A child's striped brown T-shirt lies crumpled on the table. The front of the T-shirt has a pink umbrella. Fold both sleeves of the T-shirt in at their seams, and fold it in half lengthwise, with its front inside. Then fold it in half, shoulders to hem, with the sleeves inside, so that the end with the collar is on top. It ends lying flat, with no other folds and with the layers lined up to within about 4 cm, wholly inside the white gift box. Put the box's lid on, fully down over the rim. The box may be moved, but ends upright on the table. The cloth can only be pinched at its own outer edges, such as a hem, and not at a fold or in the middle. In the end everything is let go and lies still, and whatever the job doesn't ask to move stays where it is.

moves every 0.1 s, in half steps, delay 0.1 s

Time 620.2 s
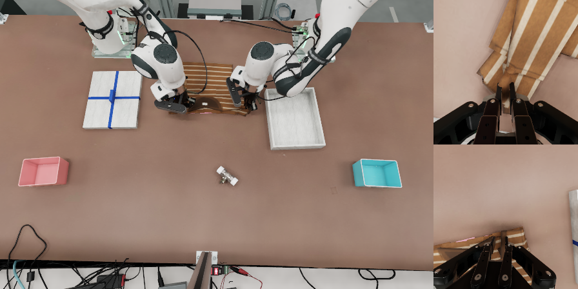C572 R461728366500600500402500522027e389582414 L535730370500600499469501595012e612583405

R500500500500500500472
R500500500500500500473
R500500500500500500488
R500500500500500500488
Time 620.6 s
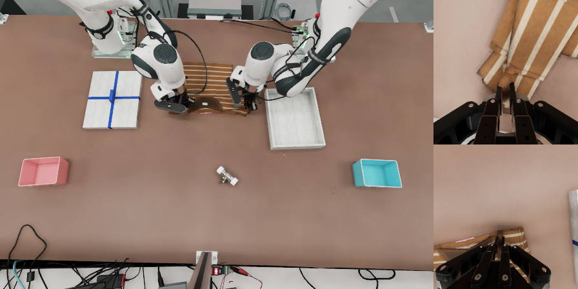C572 R461728366500600500402500522012e389582414 L535730370500600499469501595012e612583405

R500500500500500500488
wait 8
R494476500499496496490
R487454501500492492490
R474438502499486487490
R459426503499480484490
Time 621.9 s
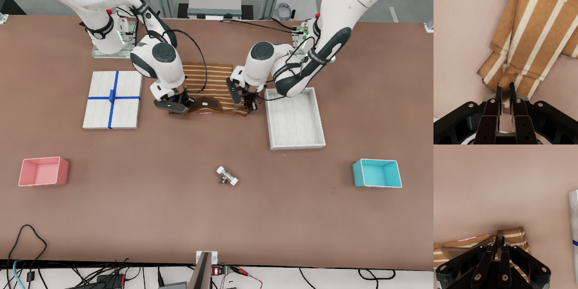C572 R462726366502600500402502521012e388580415 L535730370500600499469501595012e612583405

R440432503496476481490
R426440506497474479490
R416458507495474480490
R412472508495472480490
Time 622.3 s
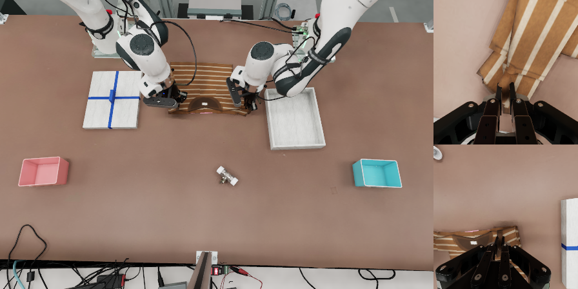C572 R455717366512599500401512512012e381574423 L535730370500600499469501595012e612583405

R415492508492472483490
R419504507492472483490
R429520506492474486490
R439530505492474488490
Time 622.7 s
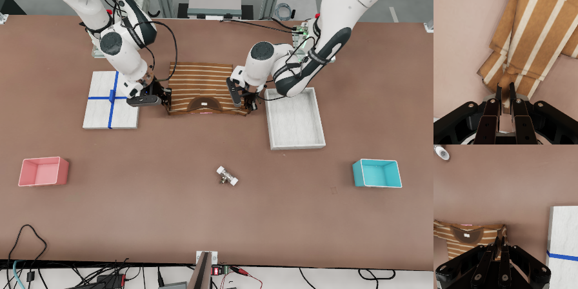C572 R443717367522597500403522500012e375570429 L535730370500600499469501595012e612583405

R456534503493478490490
R469538507496480493490
R488532505499486493490
R504526504499488493490
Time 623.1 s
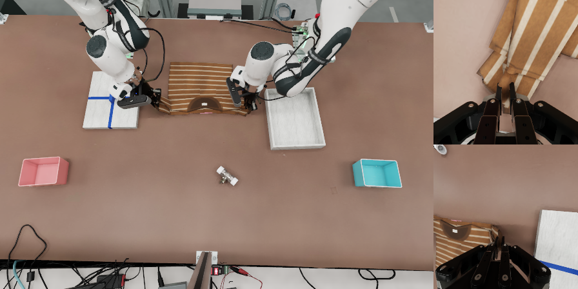C572 R433721366525597497403524491012e373570428 L535730370500600499469501595012e612583405

R510522507502490493490
R511522512505492493490
R509520513506492495490
R509520513506492495490
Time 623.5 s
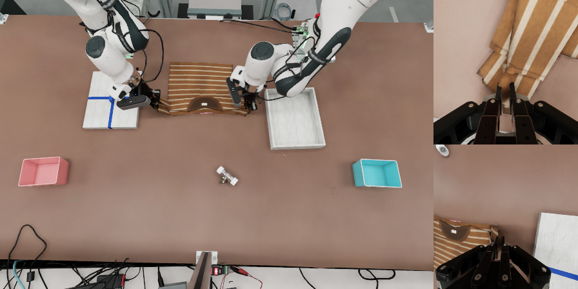C572 R433721366525597496404525489012e372571427 L535730370500600499469501595012e612583405

R509520513506492495490
R509520513506492495490
R509520513506492495490
R509520513506492495490
R509520513506492495490
R508520512506492495490
R508518512506492495490
R508518512506492495490
R508518512506494495490
R509518513506494495516
R509518513506494495516
R509518513506494495516
R511516509504494496509
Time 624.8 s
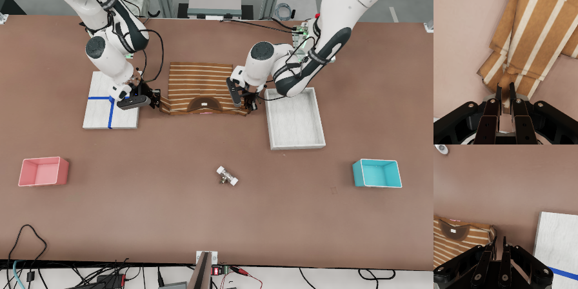C572 R433722367525597497404525489023e372571426 L535730370500600499469501595012e612583405

R513508499503494494500
R514500492500496494500
R515494489
R512492489
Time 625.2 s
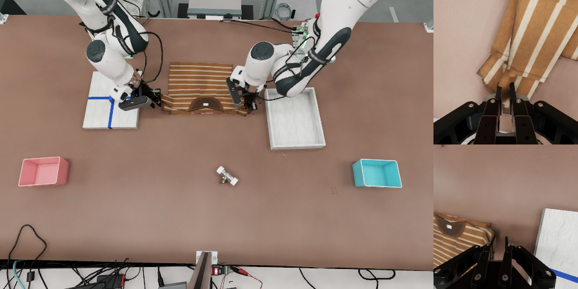C572 R433725368527596500404527487027e371572424 L535730370500600499469501595012e612583405

R509492492
R506496497
hold
hold
